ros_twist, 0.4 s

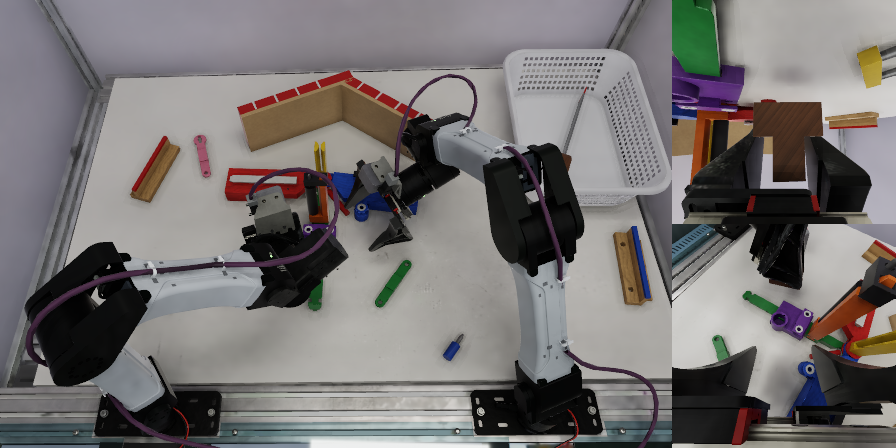R 314 -31 64, -38 84 -38, 88 45 12, 89. L 274 119 64, 82 27 -50, -32 95 -1, 41. Camera -177 -14 929, 50 3 -87, 0 -100 -3

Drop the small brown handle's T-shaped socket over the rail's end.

right_twist: {linear: {x: 0.000, y: 0.000, z: 0.000}, angular: {x: 0.00, y: 0.00, z: 0.00}}
right_gripper: {position: 0.089}
left_twist: {linear: {x: -0.107, y: -0.085, z: 0.000}, angular: {x: 0.01, y: 0.01, z: -0.46}}
left_gripper: {position: 0.000}
